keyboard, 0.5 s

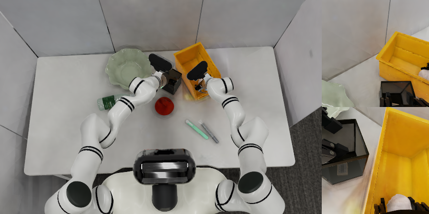R 176 1279 579, -10 88 46, 75 -23 61, 52. L 28 1199 573, 34 79 52, 84 0 -54, 37. Camera 1313, -1 94 34, 100 1 0

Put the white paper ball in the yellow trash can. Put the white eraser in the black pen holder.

R> d4 r40 s20 L> a15 r31 s14 i1 e2 j2 x1
